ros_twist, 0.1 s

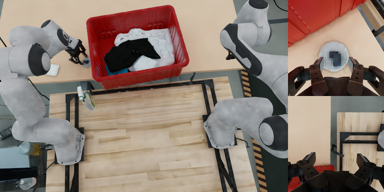R 330 -471 302, -1 -1 -100, -100 3 1, 85. L 513 363 42, -19 -34 -92, -89 46 1, 52. Camera -183 5 1217, 32 -2 -95, -10 -100 -1

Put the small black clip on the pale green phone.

right_twist: {linear: {x: 0.000, y: 0.000, z: 0.000}, angular: {x: 0.00, y: 0.00, z: 0.00}}
right_gripper: {position: 0.085}
left_twist: {linear: {x: 0.002, y: -0.001, z: 0.004}, angular: {x: 0.00, y: 0.00, z: 0.00}}
left_gripper: {position: 0.052}
